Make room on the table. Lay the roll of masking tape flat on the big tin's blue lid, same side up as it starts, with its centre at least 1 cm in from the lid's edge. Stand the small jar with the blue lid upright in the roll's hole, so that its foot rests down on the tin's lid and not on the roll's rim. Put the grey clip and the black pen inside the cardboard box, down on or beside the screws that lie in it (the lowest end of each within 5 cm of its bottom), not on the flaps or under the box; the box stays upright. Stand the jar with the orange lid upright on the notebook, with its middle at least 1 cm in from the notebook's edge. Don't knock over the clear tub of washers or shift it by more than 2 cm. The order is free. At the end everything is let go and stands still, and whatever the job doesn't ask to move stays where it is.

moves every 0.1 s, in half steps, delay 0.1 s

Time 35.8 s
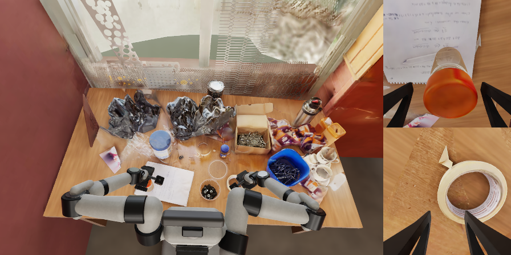C559 R568822345491599495449500586044e601712287 L430807349500600500474500403088e395693297

R495502494 L498446499
R497500497 L490434497
R497500497 L486432490
R497500495 L484434483
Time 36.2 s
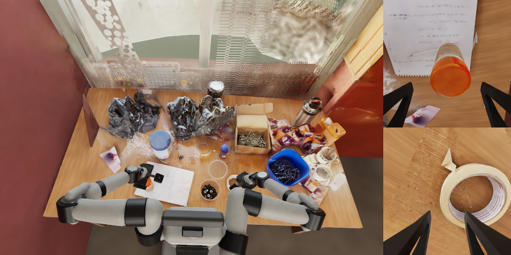C559 R567823345491599495449500586044e601713287 L430797349500600500474500403088e395688291

R497500497 L472446469
L466454461
L456468451
L454474451
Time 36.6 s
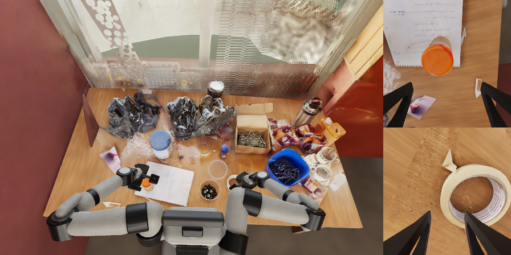C559 R567823345491599494448500586044e601713287 L426787344501600500475500403088e396682278

L453482447
L453482447
L453484447
L456484445
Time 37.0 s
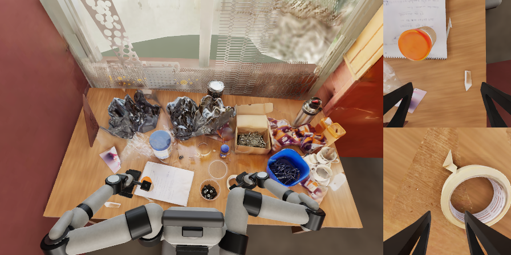C559 R567823344491599494448500586044e601713287 L417783334500600500474501403088e399678264

L472490467
L473492471
L474492467e516510453
L469490464e520512447
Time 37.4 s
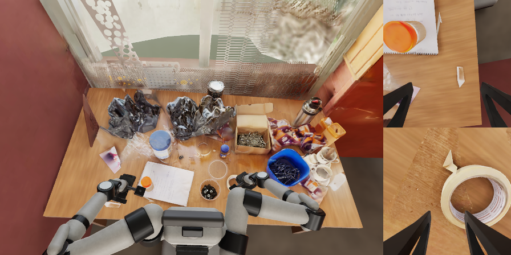C559 R567823344491599494448500586044e601713287 L412781327501600500474500403088e402677255

L478490481
L484490489
L484494485
L484494483
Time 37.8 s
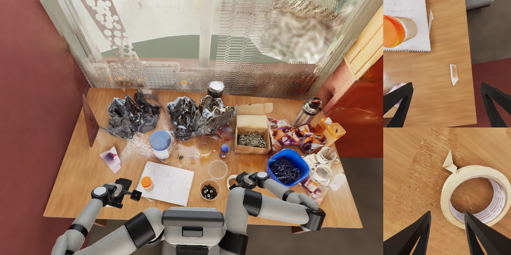C559 R567823344490599494448500586044e601713287 L408780322501600500475500403088e405679248

L484494485
L487494488
L487496488
L487494488
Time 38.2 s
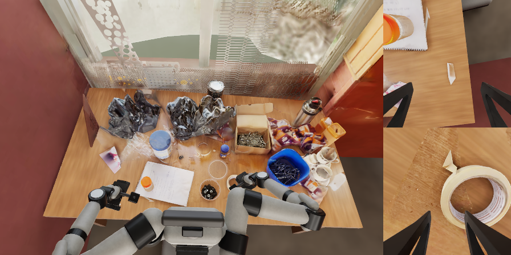C559 R567823344490599494448500586044e601713287 L407779320501600500475500403088e407679246

L486494490
L488496492
L491496495
L493496496
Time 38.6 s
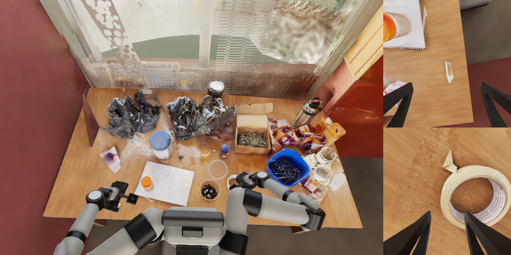C559 R567823344490599494448500586044e601713287 L405779319501600500475500403088e407679244

L495498496
L494498498
L494498498
L494498498
L496498499
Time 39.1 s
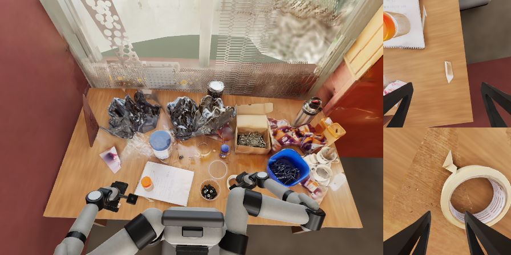C559 R567823344490599494448500586044e601713287 L405779319501600500475500403088e408679244

hold
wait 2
R499512496501500502500
R497524491
R495536488
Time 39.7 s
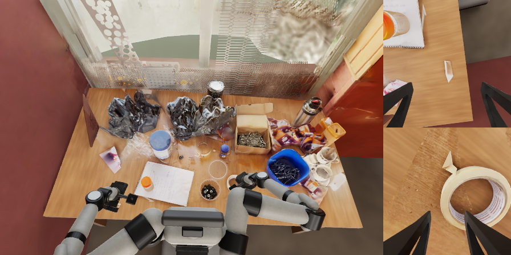C559 R567824344490599494448500585044e601713287 L405779319500600500475500403088e408679243

R495540490
R497536497
R499532498
R501518502502502501462
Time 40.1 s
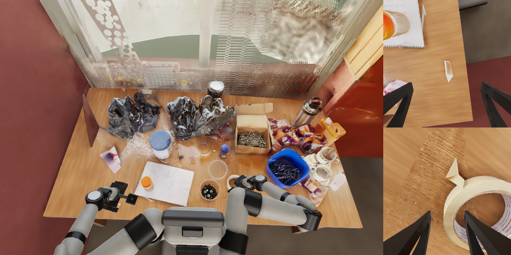C559 R565831342489599493447500585044e601718287 L405779319500600500475500403088e408679243

R505506506502502501462
R505500506502502499476
R505500506501502498491
R507500506502502499491
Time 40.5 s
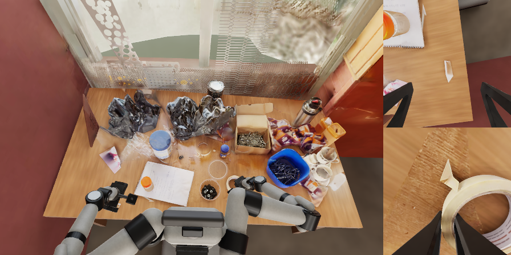C559 R565832341489599493448500585015e601720287 L405779319500600500475500403088e408679243

R505500506502502501492
R506482502
R507466498
R516446496
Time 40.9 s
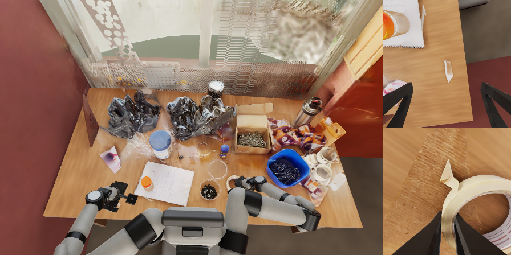C559 R565831341488599493448500586015e601718287 L405779319500600500475500403088e408679243

R523438494
R518460495
R509484498
hold
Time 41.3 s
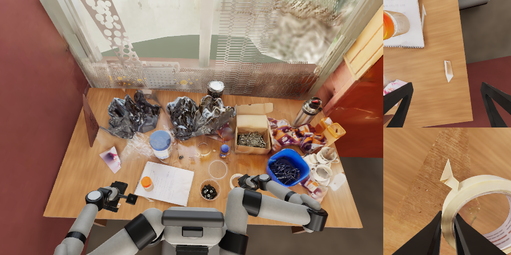C559 R569822341490599494448499586015e601709286 L405779319500600500475500403088e408679243

hold
R497500497
R497500497
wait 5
R502478499
R505456497
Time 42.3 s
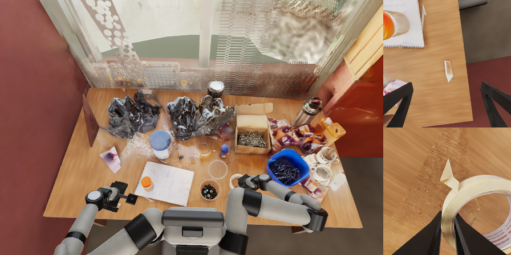C559 R568822340488599494449499586015e601708286 L405779319500600500475500403088e408679243

R508436502
R508428507501502496490
R498428506
R495428509501502496490
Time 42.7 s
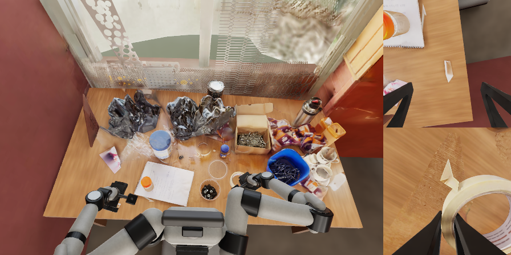C559 R567810340487599494449499586015e600698284 L405779319500600500475500403088e408679243

R488432513
R480436517501504496490
R471444521
R465448525
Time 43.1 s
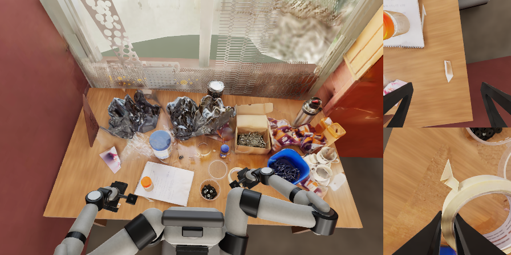C559 R562797342488599494450499587015e599691282 L405779319500600500475500403088e408679243

R458454529501502498490
R449456537
R443464537502502499490
R441468537
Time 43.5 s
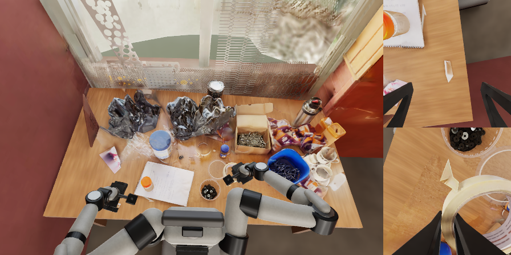C559 R554789346489599494452500588015e599692283 L405779319500600500475500403088e408679243

R441474537
R437476538500502500490
R437480538e492540548
R436482541e485532552
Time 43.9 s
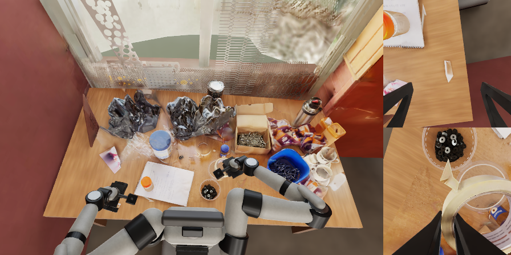C559 R541785352488599492454502589015e600701289 L405779319500600500475500403088e408679243

R439478551507500498490
R437476552509502498490
R435490537
R437494536
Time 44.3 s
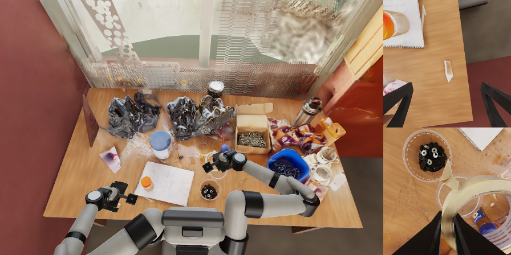C559 R528782360489599495455500589015e596710301 L405779319500600500475500403088e408679243

R435494537500502500490e464524564
R435494537e460514565
R436490541
R432490540
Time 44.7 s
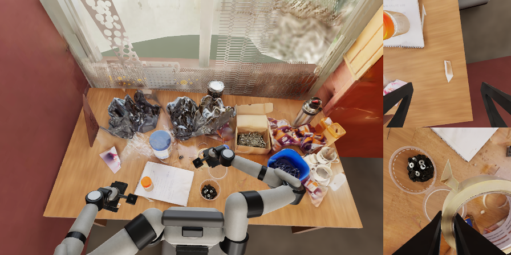C559 R517783366489599494456501590015e590715312 L405779319500600500475500403088e408679243

R433494536500502500490
R433496535
R435494537502502499490e444502554
R433494535e443494552
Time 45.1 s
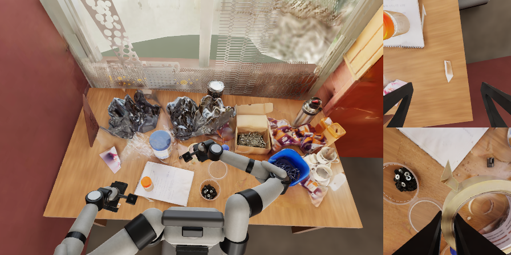C559 R504782373488599494457501591015e581720322 L405779319500600500475500403088e408679243

R432490538502502501490
R430490538
R433494535502502501490
R435492535502504499490
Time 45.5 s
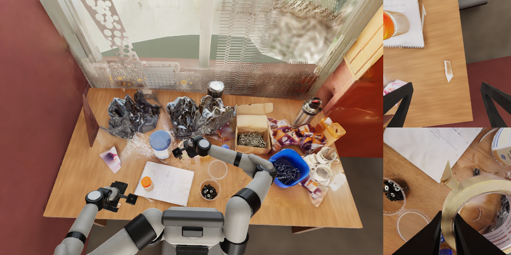C559 R491782379488599494458501591015e569721331 L405779319500600500475500403088e408679243

R433492535e433486536
R432492534e430482533
R431490536
R431492536502502501490
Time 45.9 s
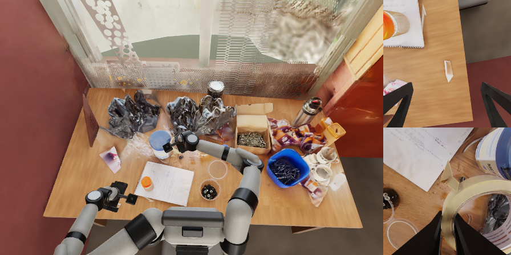C559 R479782386489599494460501592015e556720338 L405779319500600500475500403088e408679243

R432496534
R430494533
R430496533499502502490e421488514
R430498531e417486511
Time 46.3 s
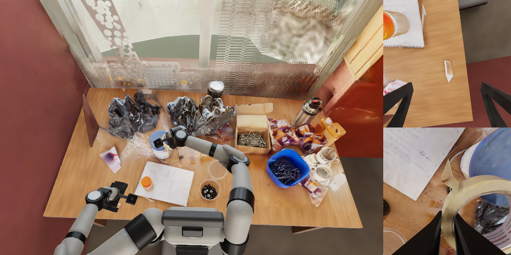C559 R467783393490599495462501592015e542721342 L405779319500600500475500403088e408679243

R435500531
R438502525502500501490
R452502521
R465510513
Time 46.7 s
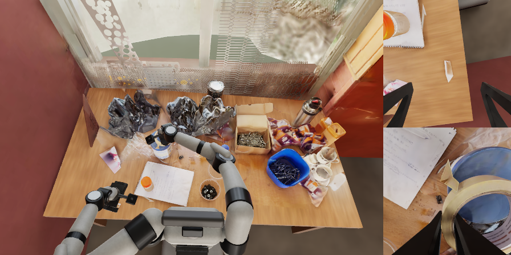C559 R456785399490599495462501593015e528719343 L405779319500600500475500403088e408679243

R474514511501502502490
R481516509
R483512508
R486506506e476490497
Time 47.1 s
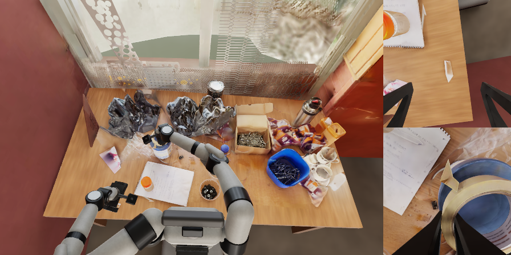C559 R452788400490599495463501593015e521720342 L405779319500600500475500403088e408679243

R490506505e482490497
R495506503
R498510501
R498512499
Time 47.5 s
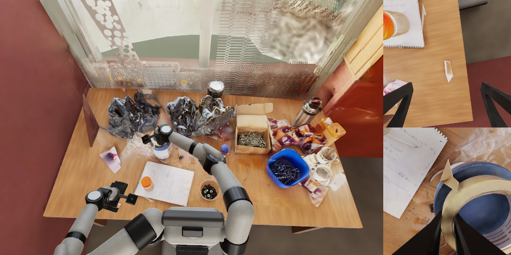C559 R450789401488599495463500593015e518719342 L405779319500600500475500403088e408679243

R500510500
R500504500
hold
hold
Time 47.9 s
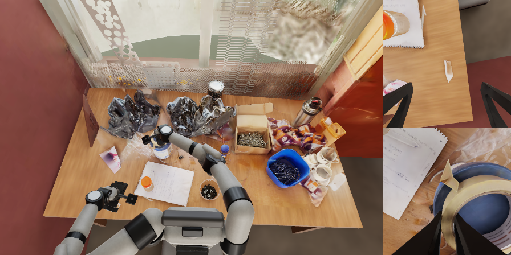C559 R450791401488599495463500593015e518720342 L405779319500600500475500403088e408679243

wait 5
R500504500
R500510500
R500508500500502500526
R502508501498502499526
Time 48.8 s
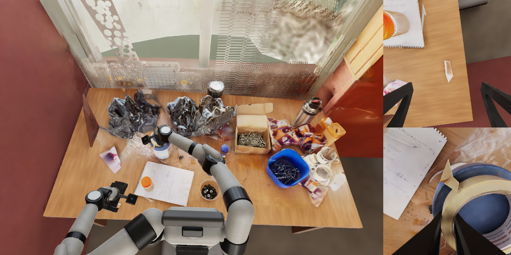C559 R450791401489599496463500593017e518720342 L405779319500600500475500403088e408679243

R504506499498502499520
hold
hold
hold
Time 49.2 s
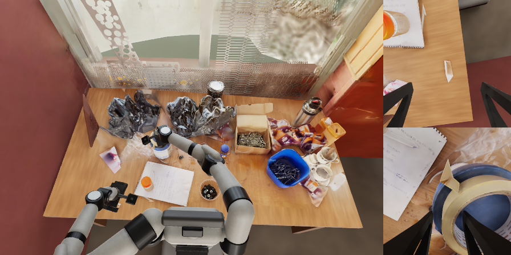C559 R449792401489599496463500593039e517720341 L405779319500600500475500403088e408679243

hold
R504478501
R506456502
R522440504500498500500
R534436504499494502500
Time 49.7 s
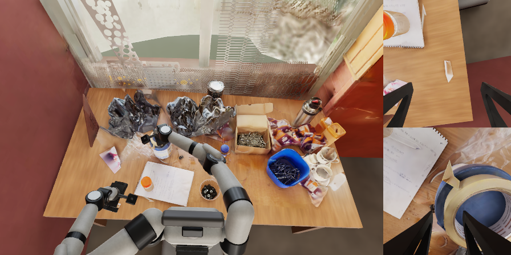C559 R450787401488599495463500593039e520719342 L405779319500600500475500403088e408679243

R560454503499494502500
R575470501498496501500
R583486502498496501500
R580496499498494501500
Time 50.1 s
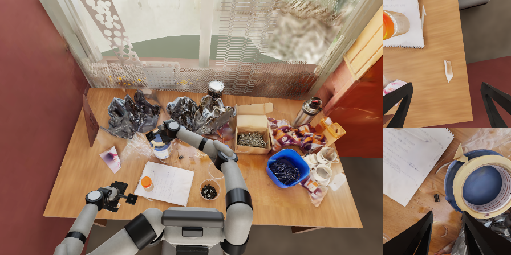C559 R459778400486599494458500591039e532715343 L405779319500600500475500403088e408679243

R568522495498494501500
R560544495498494501500e548506491
R542564494497494503500e533518493
R535570496497494503500
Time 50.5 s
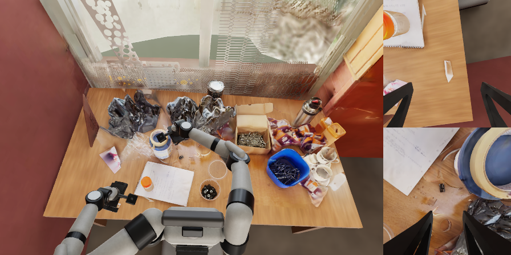C559 R471783400485598492454500589039e543716342 L405779319500600500475500403088e408679243

R524572497499494504500
R521576498499494502500
R518578497498494501500
R511576497497494503500
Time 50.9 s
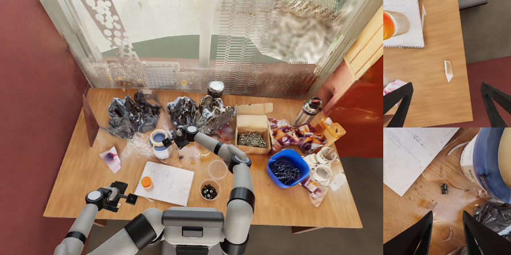C559 R476797399483598490450500587039e545723341 L405779319500600500475500403088e408679243

R502574494496492505500
R497572495498492506500
R497542497
R496534501499496502500
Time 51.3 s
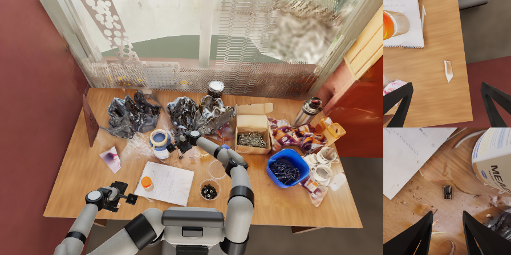C559 R478812398482597487446501584039e543730340 L405779319500600500475500403088e408679243

R494534505501494502500
R495540503499496504500e485532495
R495528494e493528494
R495522494
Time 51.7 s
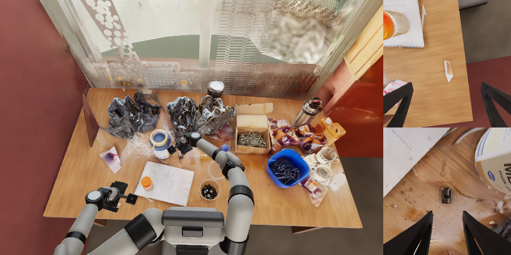C559 R478819399481597487444500583039e540734339 L405779319500600500475500403088e408679243

R497520497499496502500
R498518501
R498518501
R498514501
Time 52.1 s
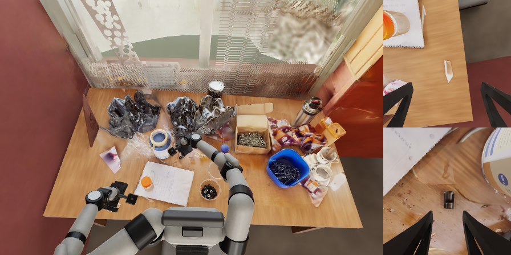C559 R479823398481597485443501582039e538737339 L405779319500600500475500403088e408679243

R494512500499498502500
R495512503
R497512503501498502500
R494506500
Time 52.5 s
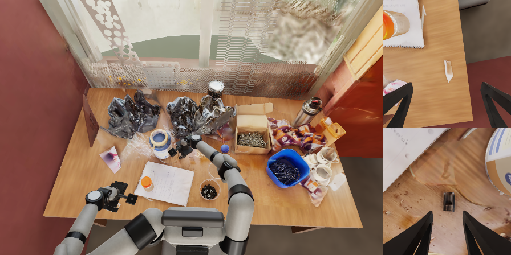C559 R478826398481597485442501581039e537737339 L405779319500600500475500403088e408679243

R496502501
hold
hold
hold
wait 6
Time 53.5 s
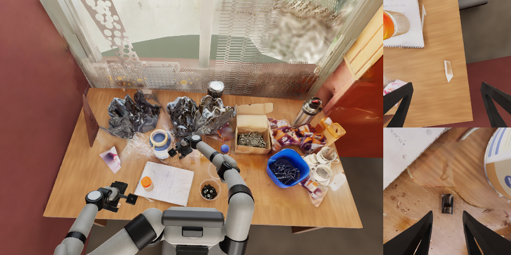C559 R478826399480597486442500581039e536738339 L405779319500600500475500403088e408679243

hold
R497516497
R493530496498502501500
R490538493
R488534492
R487516494499500502468
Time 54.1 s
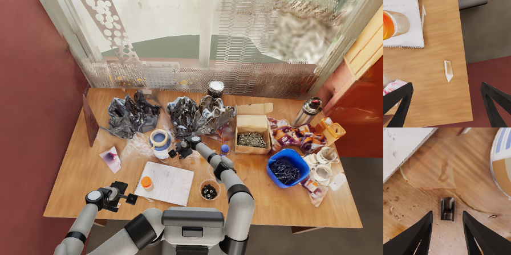C559 R478832398479597485443500582039e532739339 L405779319500600500475500403088e408679243

R490504497499500502468
R498498499500500500481
R500500500500500500491
R502500501500500500491
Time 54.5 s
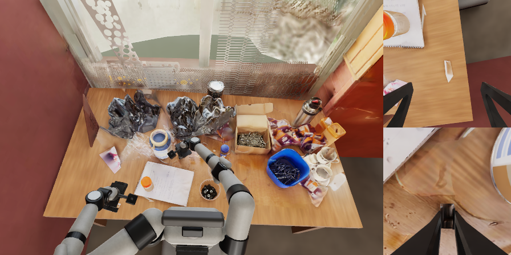C559 R476833398478596485443500582017e530740339 L405779319500600500475500403088e408679243

R502500499500500500491
R502484499
R500468500
R508450507
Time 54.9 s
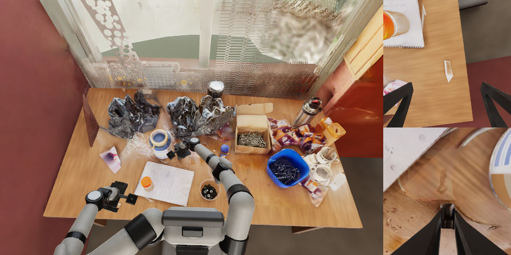C559 R474832397477596484442499582016e531740338 L405779319500600500475500403088e408679243

R512440508
R511464505e532494499
R513488504e515504498
R511504499
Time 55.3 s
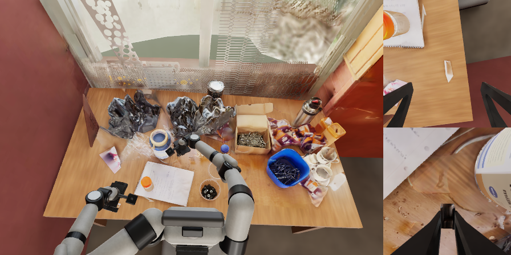C559 R474822398477596486442498581016e537737339 L405779319500600500475500403088e408679243

R509506498
R504502499
R506502500
hold
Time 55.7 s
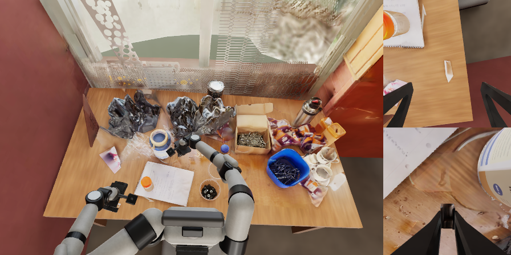C559 R475823398478596485442499581016e538738339 L405779319500600500475500403088e408679243

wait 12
R503478503502504499490
R510456507505508497490
R528448517507508496490
R544448528508508494490
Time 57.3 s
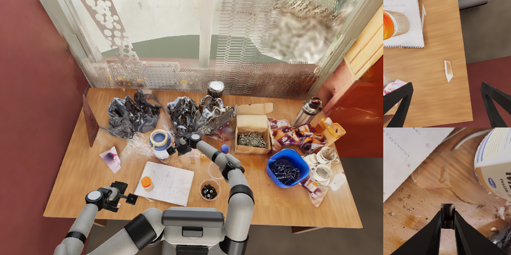C559 R477818399478597488446498584016e542736338 L405779319500600500475500403088e408679243

R558462530508510494490
R562472531508510494490
R562480531507510496490
R561480535507510496490
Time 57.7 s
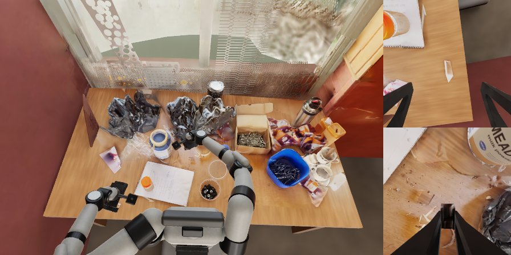C559 R488811405481598494452496587016e549732338 L405779319500600500475500403088e408679243

R560484537507510496490
R560482543509512497490e523500494
R563486542509512497490e523502494
R563494533507510496490
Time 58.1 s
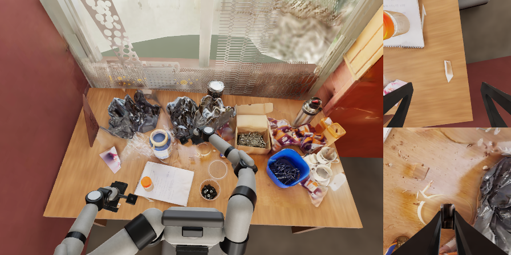C559 R500807413483599501459492591016e554730338 L405779319500600500475500403088e408679243

R563498527506510495490
R564494531507510496490
R566490532510510495490
R568490531510510495490
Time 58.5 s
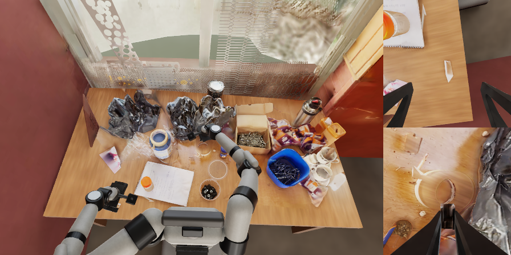C559 R513808418487599506466490593016e558729337 L405779319500600500475500403088e408679243

R568486533509510497490
R570486531509510497490
R570486525510510495490e524502488
R568486522510510495490e524504488
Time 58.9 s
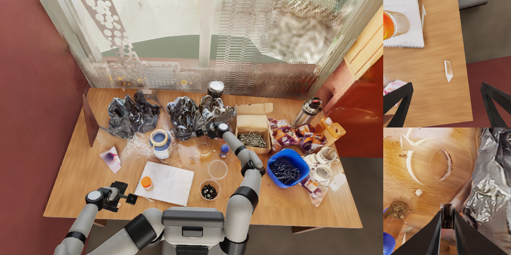C559 R529805424492599514473485595016e562728335 L405779319500600500475500403088e408679243

R568492518507510496490
R569500512507510496490
R573496513507510496490
R573492513507510496490
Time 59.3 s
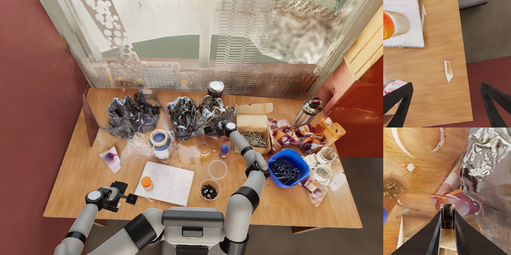C559 R541804427495598518480481596016e566728333 L405779319500600500475500403088e408679243

R570490510509510497490
R571492508510510495490e525506485
R573494507507510496490e524508484
R570502504507510496490
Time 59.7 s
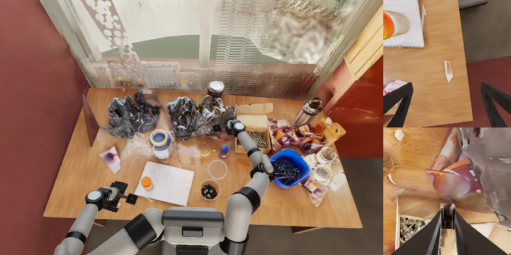C559 R556802429500597524486476596016e570727331 L405779319500600500475500403088e408679243

R568508503507508496490
R569512506507510496490
R569520506507510496490
R563530504507510496490
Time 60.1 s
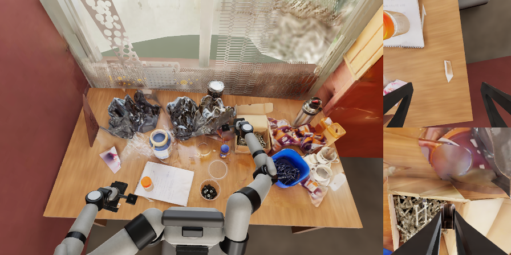C559 R570803430505596529493472596016e573728329 L405779319500600500475500403088e408679243

R549548502507510496490
R534558504507508496490
R505566504506504500490
R493566504506506500490e464544510
